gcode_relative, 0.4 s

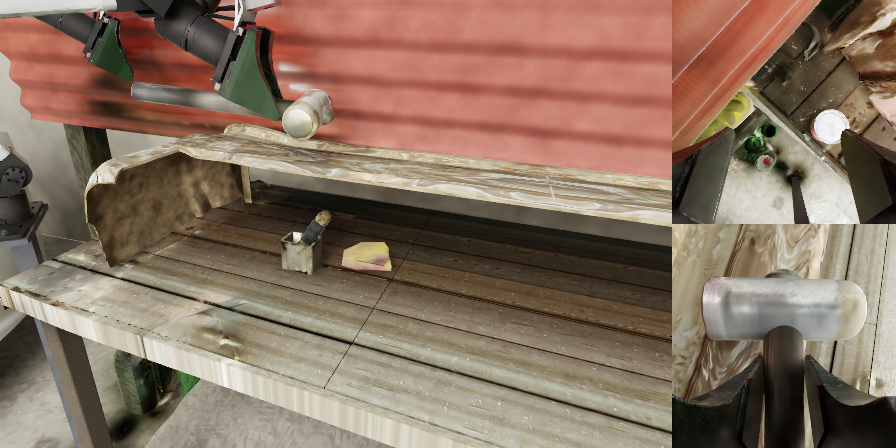R 492 -191 295, 76 -46 -46, -51 -86 2, 32. L 276 295 309, 84 0 -54, 0 -100 -1, 87. Camera 337 -847 408, 32 85 -41, 94 -35 0

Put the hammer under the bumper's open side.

T1 G91 G1 X-35.6 Y-68.7 Z-16.6 A-0.9 B-3.2 C8.4 S0.0
